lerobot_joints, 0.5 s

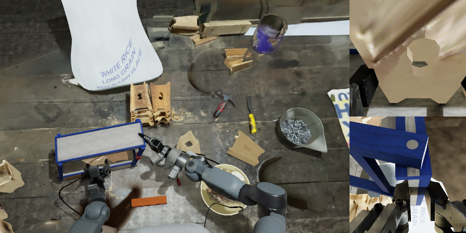R joints -25 67 -55 62 -42 3 35, 558 116 277, 59 80 0, 0 0 100, 16. L joints 67 -58 1 -70 -39 -20 -21, 514 345 115, 93 14 -34, 15 -99 0, 77. Camera 68 -4 1494, 43 -3 -90, -5 -100 1
{"right_j1.pos": -24.6, "right_j2.pos": 67.0, "right_j3.pos": -54.9, "right_j4.pos": 62.2, "right_j5.pos": -42.2, "right_j6.pos": 3.5, "right_j7.pos": 34.5, "right_grip.pos": 16, "left_j1.pos": 67.1, "left_j2.pos": -58.4, "left_j3.pos": 1.2, "left_j4.pos": -69.7, "left_j5.pos": -39.5, "left_j6.pos": -19.7, "left_j7.pos": -21.3, "left_grip.pos": 76}

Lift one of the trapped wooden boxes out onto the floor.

{"right_j1.pos": -24.5, "right_j2.pos": 67.2, "right_j3.pos": -54.9, "right_j4.pos": 62.3, "right_j5.pos": -42.2, "right_j6.pos": 3.7, "right_j7.pos": 34.4, "right_grip.pos": 3, "left_j1.pos": 70.8, "left_j2.pos": -55.7, "left_j3.pos": 0.2, "left_j4.pos": -76.9, "left_j5.pos": -39.6, "left_j6.pos": -17.7, "left_j7.pos": -23.9, "left_grip.pos": 49}
